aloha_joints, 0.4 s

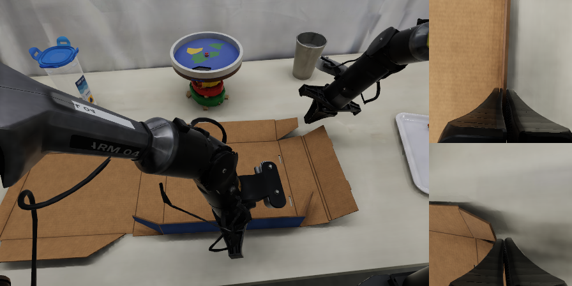R joints -5 116 -71 34 47 -22, 397 -231 65, 14 42 -90, -6 -90 -43, 0. L joints -60 107 -53 -14 27 44, 153 -22 58, 3 -26 -97, -100 3 -4, 2. Camera -49 37 548, 63 -4 -78, -9 -100 -2
[-1.041, 1.860, -0.929, -0.248, 0.479, 0.762, 0.02, -0.084, 2.027, -1.242, 0.590, 0.825, -0.378, 0.00]

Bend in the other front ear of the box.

[-1.041, 1.871, -0.924, -0.246, 0.493, 0.758, 0.00, -0.049, 2.077, -1.232, 0.675, 0.759, -0.454, 0.00]
